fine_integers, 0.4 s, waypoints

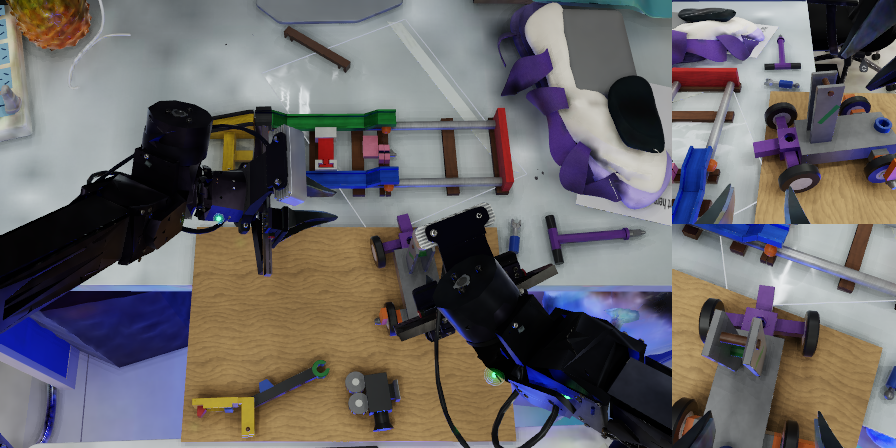R 234 -143 108, 65 15 -74, 33 -94 9, 43. L 316 -11 120, 3 -94 -34, -100 -2 -3, 23. Camera -5 -2 855, 37 -2 -93, -4 -100 1
23449,-14331,10848,-28519,-5322,-11161,4282,31560,-1140,11974,14714,-14696,10617,2299

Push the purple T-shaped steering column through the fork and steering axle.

23834,-18002,9940,-29016,-10693,-8620,5178,31563,-1136,11981,14705,-14706,10614,2302
